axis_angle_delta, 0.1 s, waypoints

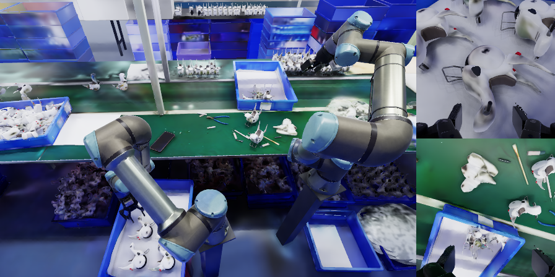R 374 -364 425, 48 1 -88, 1 100 1, 87. L 311 632 -259, -49 -16 -86, -28 96 -3, 62. Camera -342 450 927, 66 -26 -71, -37 -93 0

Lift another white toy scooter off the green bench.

right gripper: 8.8
left position: 0.6 0.2 0.7; rotation: -0.36 -0.93 -0.03 0.1; gripper: 6.2
